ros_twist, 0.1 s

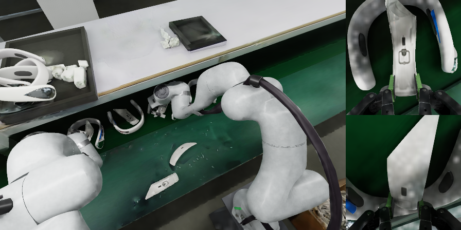R 724 -165 29, 44 -21 -87, 65 75 15, 41. L 621 380 37, 52 -9 -85, -51 -83 -22, 35. Camera 84 86 952, 48 -23 -85, -43 -90 0

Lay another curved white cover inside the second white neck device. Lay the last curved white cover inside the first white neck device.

right_twist: {linear: {x: 0.003, y: -0.005, z: -0.018}, angular: {x: 0.05, y: 0.11, z: 0.00}}
right_gripper: {position: 0.031}
left_twist: {linear: {x: 0.002, y: 0.000, z: -0.017}, angular: {x: 0.00, y: 0.00, z: 0.00}}
left_gripper: {position: 0.026}
